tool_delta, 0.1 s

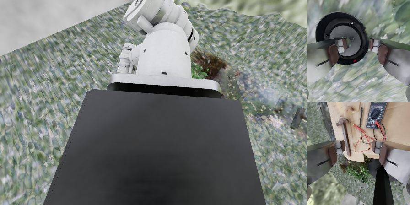R 506 361 -422, 35 91 24, -75 42 -51, 101. L -131 1208 715, 0 100 1, -18 1 -98, 88. Base. Head 95 62. Camera 1229, 0 88 47, 100 0 0

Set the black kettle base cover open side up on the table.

R500500500500500500499 L500502500500500500499 B500500500 E499500
